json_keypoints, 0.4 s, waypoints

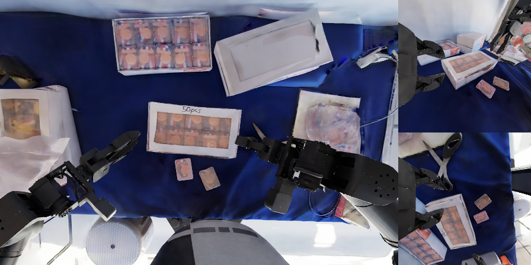R 243 -105 97, 5 37 -93, 33 87 36, 62. L 261 227 118, 47 -61 -64, -55 37 -75, 46. Camera 331 39 783, -8 0 -100, 0 -100 0
{"right": {"points": [237.3, -149.6, 208.9, 229.5, -140.9, 82.7, 256.6, -69.9, 112.2]}, "left": {"points": [205.5, 299.8, 194.8, 243.1, 239.3, 92.7, 279.6, 214.6, 142.4]}}

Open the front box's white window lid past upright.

{"right": {"points": [238.5, -126.4, 201.6, 233.7, -127.7, 75.2, 249.2, -52.6, 99.4]}, "left": {"points": [210.6, 297.1, 188.7, 246.9, 238.6, 85.2, 277.8, 208.3, 133.5]}}
